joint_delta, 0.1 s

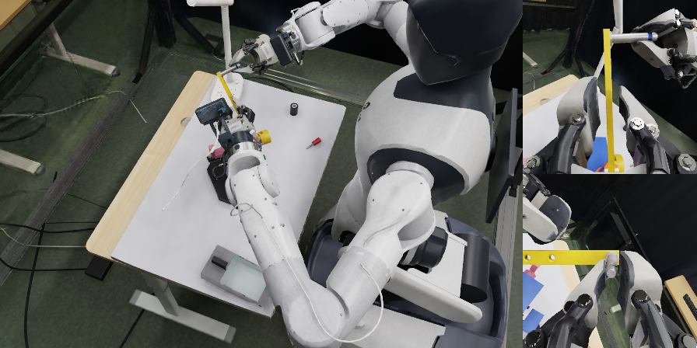R joints -8 -36 19 -121 -40 -5 23, 459 8 455, 57 82 -5, 63 -40 67, 10. L joints 25 -18 -18 -125 -15 -7 2, 440 78 418, 56 -83 4, -77 -50 41, 18. Camera 110 743 1244, 19 -51 -84, -94 -35 0

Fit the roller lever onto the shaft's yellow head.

R490527500492472489449490 L500500500500500500500537
